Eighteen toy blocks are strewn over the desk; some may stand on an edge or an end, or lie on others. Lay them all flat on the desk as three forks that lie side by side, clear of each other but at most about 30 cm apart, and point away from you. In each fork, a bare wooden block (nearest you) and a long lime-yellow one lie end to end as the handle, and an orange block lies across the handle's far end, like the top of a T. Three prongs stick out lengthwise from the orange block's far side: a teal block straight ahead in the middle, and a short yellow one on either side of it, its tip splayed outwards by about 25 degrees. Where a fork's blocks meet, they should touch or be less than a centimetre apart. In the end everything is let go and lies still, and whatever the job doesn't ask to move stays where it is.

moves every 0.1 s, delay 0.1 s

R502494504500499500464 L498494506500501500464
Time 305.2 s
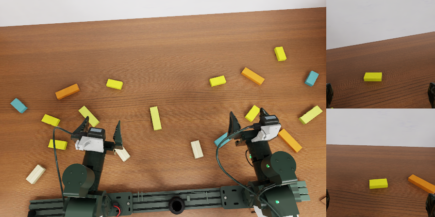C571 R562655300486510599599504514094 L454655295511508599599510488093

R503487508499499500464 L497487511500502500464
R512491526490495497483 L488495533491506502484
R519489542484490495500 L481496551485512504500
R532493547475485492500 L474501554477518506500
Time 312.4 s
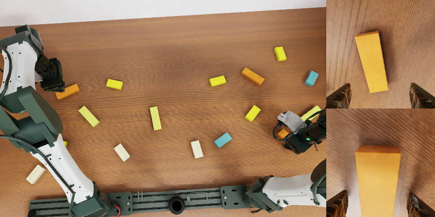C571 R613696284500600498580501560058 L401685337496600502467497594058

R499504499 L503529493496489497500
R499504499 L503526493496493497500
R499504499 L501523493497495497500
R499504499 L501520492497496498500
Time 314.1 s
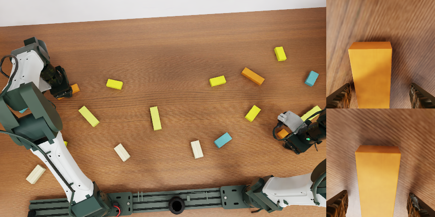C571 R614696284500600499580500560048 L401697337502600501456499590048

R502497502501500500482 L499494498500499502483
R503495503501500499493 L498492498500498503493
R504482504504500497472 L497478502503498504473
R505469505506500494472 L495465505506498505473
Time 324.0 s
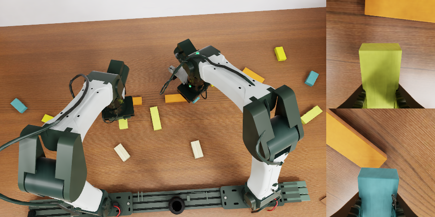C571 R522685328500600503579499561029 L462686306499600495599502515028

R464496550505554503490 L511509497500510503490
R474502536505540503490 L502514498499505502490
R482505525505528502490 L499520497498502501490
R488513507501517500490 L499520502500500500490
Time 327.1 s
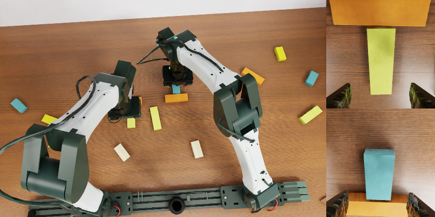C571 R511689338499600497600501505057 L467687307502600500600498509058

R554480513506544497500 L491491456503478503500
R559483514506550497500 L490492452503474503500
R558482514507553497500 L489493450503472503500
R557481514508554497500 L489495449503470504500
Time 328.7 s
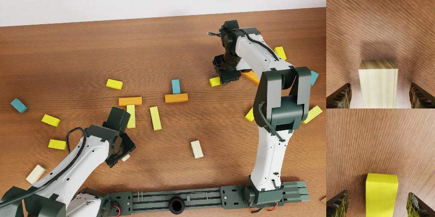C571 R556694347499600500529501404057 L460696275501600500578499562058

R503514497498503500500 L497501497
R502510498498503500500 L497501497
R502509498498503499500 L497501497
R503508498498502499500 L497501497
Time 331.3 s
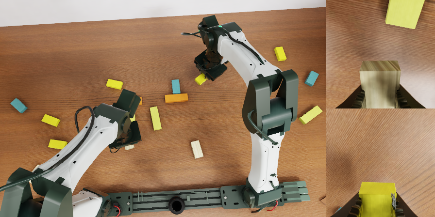C571 R537685346498600504570504428028 L467688285499600497597502522029

R468501509503464495490 L502507509502515502490
R480501510504475496490 L499515504500508501490
R489509504502485498490 L498518504500503500490
R492518498499491498490 L497519504500501500490
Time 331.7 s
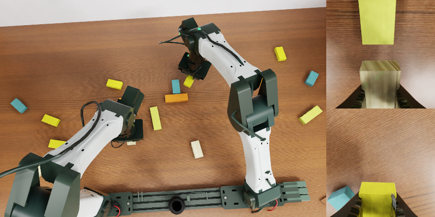C571 R526688347498600502591503458028 L469691289499600498600501508029

R492522493497494498490 L496515505501499499490
R491526486495495498490 L496513504
R491523487495496498490 L497508500
R492518490496497499490 L498504498
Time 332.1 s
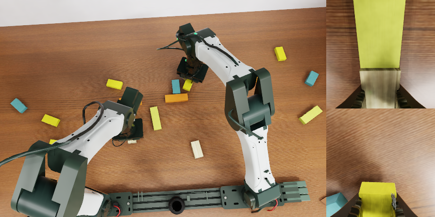C571 R524694345499600500593501463028 L469697291501600500600499509029

R494513493497498499490 L498502497
R495511494 L498502497
R496510495 L498502497
R496510494 L498502497
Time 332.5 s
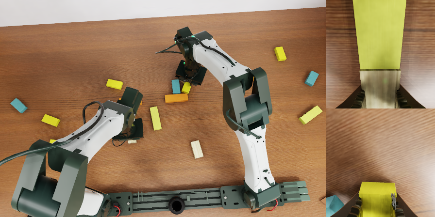C571 R524696344499600498593500463028 L469697291501600500600499509029

R496510494 L498502497
R496510494 L498502497
R496510494 L498502497
R496510494 L498502497
R496510494 L498502497
R496510494 L498502497
R498502499500499499514 L499499499500501501514
R499494504502500500500 L500495501501501500500
R498492506503500500510 L500494503502501500511
R499490505503500499500 L499493504503501501500
R496477509507500501500 L499481506506501500507
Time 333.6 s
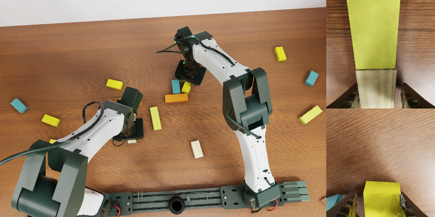C571 R523696344497600498593502464040 L469697291502600499600498509041

R494464513510500502500 L499469507509501499508
R497454509508499500518 L500459508509501500513
R500444505507499499518 L500456508508502501509
R500448507507499498509 L495466516505496503500
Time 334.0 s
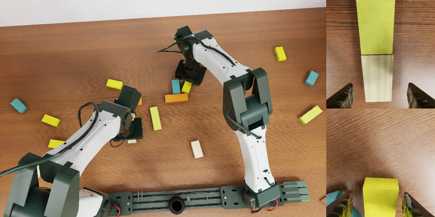C571 R523694343498600496593501464053 L469690291503600502600496509055

R500457510507498498500 L489476522503491504500
R513466511508491497500 L478485541502476505500
R527473510508484497500 L470492556501464505500
R554476511507470496500 L464494570502453505500
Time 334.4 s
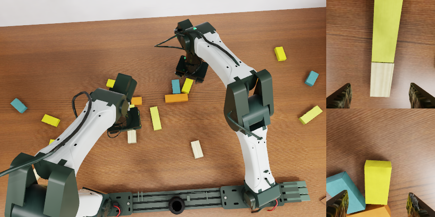C571 R525688343499600496595499468057 L466684299502600502598498522057

R577477513507458495500 L462493575503447504500
R592478515506447494500 L461492578504443504500
R596480514505440493500 L461491578504441504500
R593483515503436494500 L465495571504445503500
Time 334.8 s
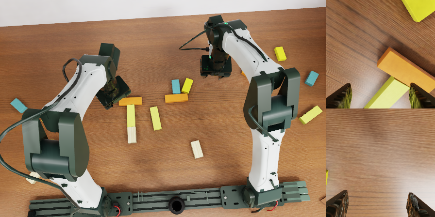C571 R549686346501600497600499501057 L454685324499600501573500568057

R591484515502433494500 L469498564504449503500
R583488515501437495500 L478503544504462503500
R574492515501441495500 L486506530504474503500
R549503512500455496500 L494513510501484501500
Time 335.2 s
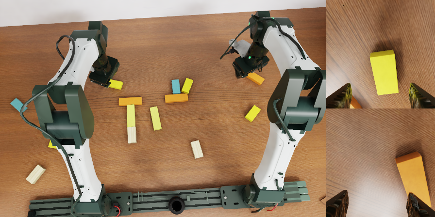C571 R579685349503600500584497554057 L445687343498600502535499594057

R529516504498467497500 L497519501498490499500
R511521503498480500500 L497521497498494499500
R501521503499489502500 L498523494497496498500
R497523499498494503500 L499520494497497498500
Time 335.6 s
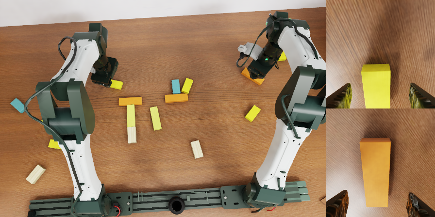C571 R589689351505600501564497577057 L445693345499600502525498597057

R498523498498498504500 L500517495497498498500
R499520498498499504500 L500513495497498499500
R500518498498500503500 L499511494497498500500
R499514498 L499509494497498500500
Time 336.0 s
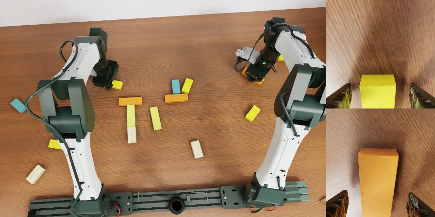C571 R589695351501600500562499579057 L445697345501600501524499597057

R499512497498501502500 L498509494497499501500
R498510497 L498509494497499501500
R498509497 L498509494497499501500
R498509497 L498509494497499501500
R499510497 L498509494497499501500
R499509497 L498509494497499501500
R498509497 L498509494497499501500
R498509497 L498509494497499501500
R499509497 L498509494497499501500
R499502500500500501463 L498503496498499501463
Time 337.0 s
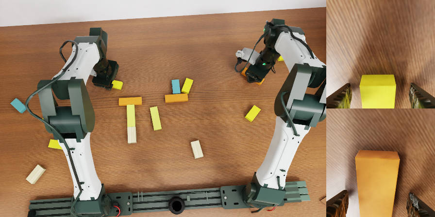C571 R589696351500600500562500579057 L445697345501600501524499597057

R499495502501500500463 L498496497499499502463
R499492502501500500482 L499495498500499502483
R500490503502500499493 L499494499500499502493
R501478508505500499472 L499482501503499502472
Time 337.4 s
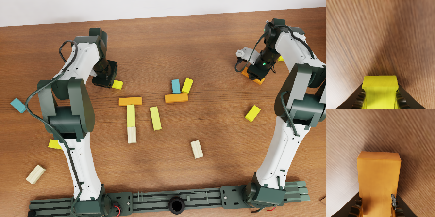C571 R589696351500600500562500579028 L444697345501600500523499597028

R501466511508500498472 L500471503506499501472
R499457509507499497472 L499458504507499502472
R498448506506499497490 L497445504507499503490
R492451502505495496490 L506446504507503503490
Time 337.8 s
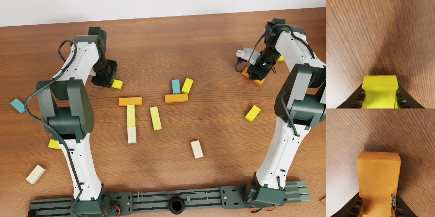C571 R589695350500600498562502579028 L444694344501600500523500597028

R488459498505491495490 L515453508508506503490
R471470489504479495490 L533473502505515504490
R456478477503469495490 L553491497501525504490
R445483469502460495490 L568489500502533504490
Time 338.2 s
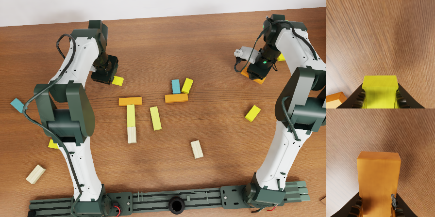C571 R583688346501600498553501585028 L450687344501600502529498596028

R441483466503456495490 L573485503504536504490
R447485469504457496490 L573485506505538504490
R453487472504461497490 L572490507504538504490
R470491482504472497490 L565497505502536505490
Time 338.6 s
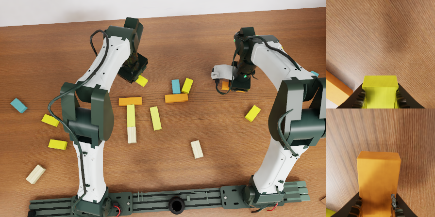C571 R564688334504600498512501599028 L475684345502600505562495578028

R483495490503481497490 L559501506502533505490
R494505498502491499490 L539508503501524505490
R500513500501497501490 L522514500501517504490
R501516501500499502490 L511516497499510503490
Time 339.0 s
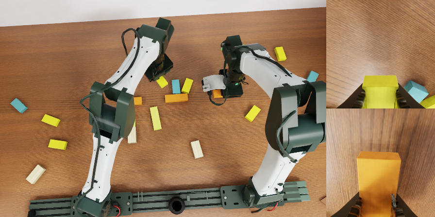C571 R557691330504600500492501600028 L494687346502600504583496556028

R500518499499500502490 L509518495498507502490
R501518498498501502490 L509521492497505502490
R500516497498501502490 L512522488496505502490
R500510498 L512520486495505502490
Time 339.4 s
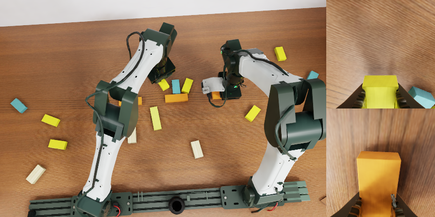C571 R557696330502600500492500600028 L495693346502600502586498552028

R500507498 L512518487496504501490
R500507497 L509515489496504501490
R500507497 L506513489496503502490
R500507497 L505511491497503502490
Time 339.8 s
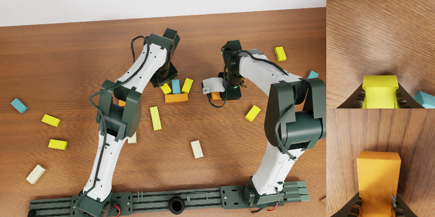C571 R557696330501600500493500600028 L497697344502600499587499550028

R500506497 L505510491497503502490
R500507497 L505510491497503502490
R500507497 L505510491497503502490
R500507497 L505510491497503502490
R500507497 L505510491497503502490
R500507497 L504510491497503502490
R500507497 L504510491497502502490
R500506497 L504510491497502502490
R501507497 L504510491497502502490
R500506497 L504510491497502502490
R500506497 L504510491497502502490
R500507497 L503510492497502502490
R501507497 L503510492497502502490
R500507497 L503510492497502502490
R500506497 L503510492497502502490
R500501500500500500514 L500501497499501501514
R500496502 L498493502501500500500
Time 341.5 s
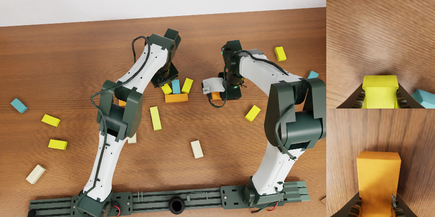C571 R557696330501600500493500600028 L498697343502600499587499549029

R499494504502500500511 L499490503502500500510
R499492506 L499488505503500500500
R499478508505500501508 L501474510507500498500
R498465512509500501508 L503459515511500497500
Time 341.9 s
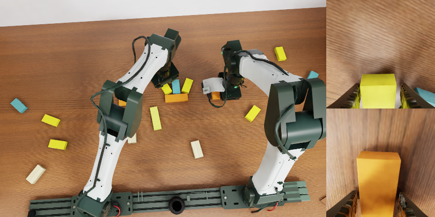C571 R557696330501600500493500600042 L498697343502600499587498549040

R500454511508500500513 L500454508506500499518
R501444509507500499510 L497448502503500500518
R505447513507504500505 L497446506505500500509
R510453515507508501500 L497453508506500501500
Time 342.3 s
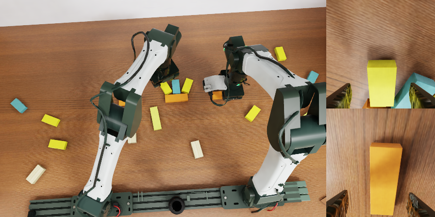C571 R557689329501600499493501600057 L498690342502600497587500549057

R527469515505520502500 L485462506507499501500
R540482516504530502500 L473473504507498501500
R551486519505539502500 L449480496506496503500
R555488520505544503500 L427473497509494503500
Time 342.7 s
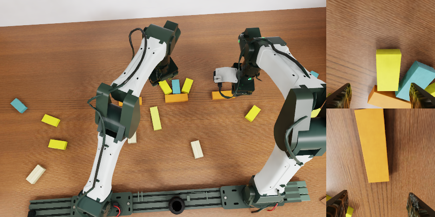C571 R567683332499600501512500599057 L495687340501600495587502549058

R556490519505547503500 L412467497511493504500
R557494517505548503500 L408467496511494505500
R556494517505549503500 L410472493510495506500
R557494518506549502500 L412477491509496507500
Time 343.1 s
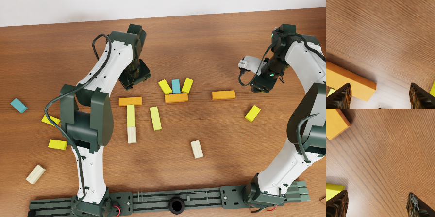C571 R587682335498600504556498583057 L469685337499600500582501557058

R559493520507549501500 L411479490508496507500
R560493519507549500500 L411478490508496508500
R561492519508550499500 L410477490508496508500
R561491520508550499500 L411477490508497508500
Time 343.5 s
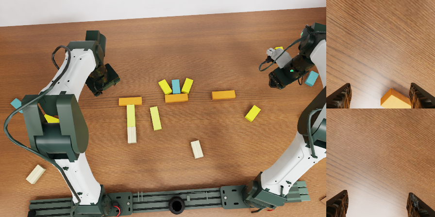C571 R607683339500600508589496546057 L441685333495600503577502564058

R561491518508551498500 L410478492508497509500
R562491516507551498500 L410479494507497509500
R563492515507552498500 L410479492506497509500
R564492515507552497500 L410478492505497509500
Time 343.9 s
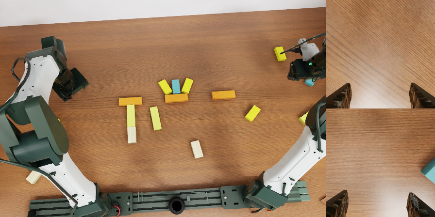C571 R626682343506599514600495498057 L413685329491599506572502570058

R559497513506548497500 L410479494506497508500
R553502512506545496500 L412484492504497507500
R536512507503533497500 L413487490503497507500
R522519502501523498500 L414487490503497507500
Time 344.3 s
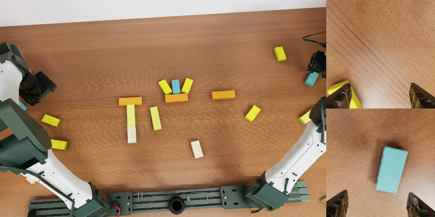C571 R644684347513598515589495454057 L385683326486599509566502575058

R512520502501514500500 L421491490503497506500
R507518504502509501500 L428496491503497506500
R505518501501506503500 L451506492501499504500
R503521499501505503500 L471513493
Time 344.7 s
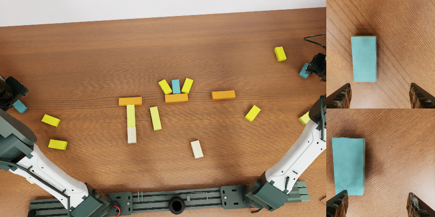C571 R647690348514598515582496443057 L361686322482598509562504579058

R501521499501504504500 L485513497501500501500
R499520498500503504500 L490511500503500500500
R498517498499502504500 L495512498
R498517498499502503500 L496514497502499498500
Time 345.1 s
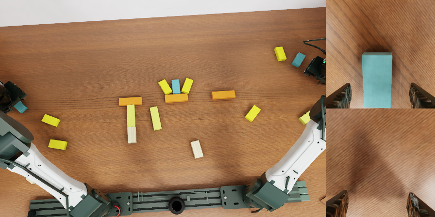C571 R648696348512598516581500441057 L357693322483598510562503578058

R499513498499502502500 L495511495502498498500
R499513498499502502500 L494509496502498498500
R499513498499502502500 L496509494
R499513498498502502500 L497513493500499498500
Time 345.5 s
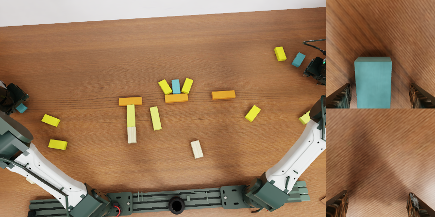C571 R648696348511598516581500441057 L357696322485598512562500578058

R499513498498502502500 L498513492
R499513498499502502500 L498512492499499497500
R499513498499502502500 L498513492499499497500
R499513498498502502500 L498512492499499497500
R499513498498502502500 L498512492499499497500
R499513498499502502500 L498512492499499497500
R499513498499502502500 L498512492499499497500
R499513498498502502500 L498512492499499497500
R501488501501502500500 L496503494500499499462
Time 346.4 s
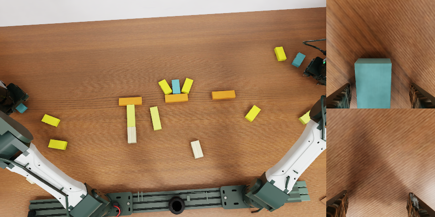C571 R648696348511598516581500441057 L356696322484598512562500578058

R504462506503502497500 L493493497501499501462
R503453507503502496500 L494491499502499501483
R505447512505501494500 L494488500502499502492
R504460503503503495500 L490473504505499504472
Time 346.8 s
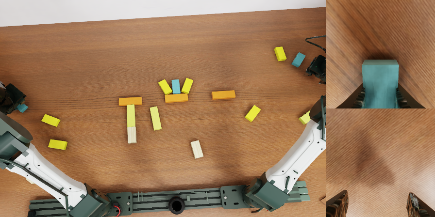C571 R647691347510599514581500441057 L356696322484598513562500579029

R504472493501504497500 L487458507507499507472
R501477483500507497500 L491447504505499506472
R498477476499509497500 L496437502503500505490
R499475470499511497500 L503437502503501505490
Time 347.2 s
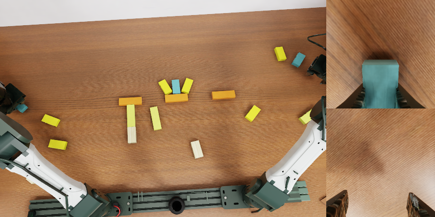C571 R645690344508599511580500440057 L357694321486598511562500579029

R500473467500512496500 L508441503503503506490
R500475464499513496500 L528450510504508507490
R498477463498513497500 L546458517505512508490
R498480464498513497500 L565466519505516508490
